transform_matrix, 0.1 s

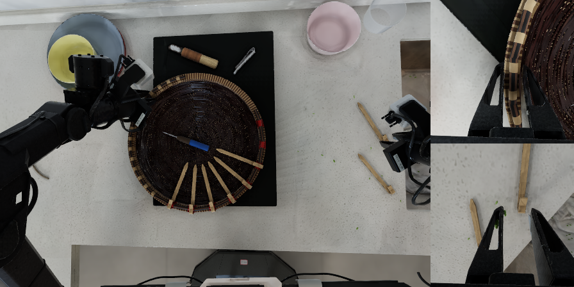R 316 -340 61, 23 13 -96, 47 -88 0, 25. L 455 185 47, 31 -35 -88, -74 -67 0, 14. Camera 297 -26 706, 6 9 -99, -6 -99 -10
right matrix: 0.853 0.467 0.234 0.316 0.449 -0.884 0.126 -0.340 0.266 -0.003 -0.964 0.061; gripper: 0.025
left matrix: 0.594 -0.741 0.313 0.455 -0.655 -0.671 -0.347 0.185 0.467 0.001 -0.884 0.047; gripper: 0.014

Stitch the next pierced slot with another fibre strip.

right matrix: 0.859 0.458 0.229 0.315 0.441 -0.889 0.125 -0.349 0.261 -0.006 -0.965 0.058; gripper: 0.026
left matrix: 0.588 -0.749 0.305 0.452 -0.663 -0.662 -0.350 0.181 0.464 0.004 -0.886 0.046; gripper: 0.000
